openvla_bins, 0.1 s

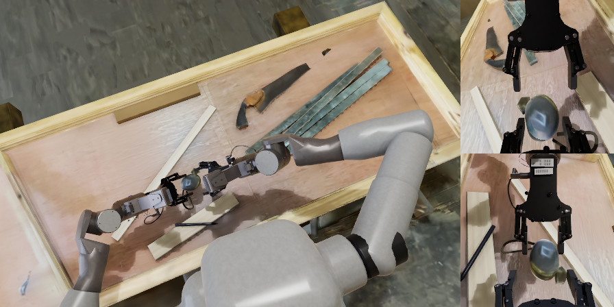R -84 83 1002, -76 28 59, -34 -94 1, 69. L -141 100 1020, 74 -26 61, 34 94 -1, 52. Camera 1124, 0 -33 -94

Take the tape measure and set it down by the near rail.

123 130 133 128 128 128 254 128 128 128 128 128 128 45
